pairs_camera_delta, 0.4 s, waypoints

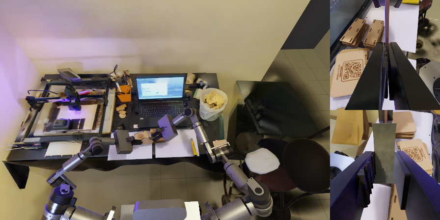R -68 179 1244, -69 56 45, -30 -79 53, 21. L -164 210 1239, 76 13 64, 31 79 -53, 2. Camera 1263, 1 -56 -83

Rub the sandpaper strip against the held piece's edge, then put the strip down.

R: position x=-21 y=-3 z=-18 rotation rx=-0.3 ry=+0.4 rz=-0.6 grip=-4 | L: position x=+4 y=-1 z=-3 rotation rx=-0.1 ry=+0.7 rz=-0.4 grip=-2
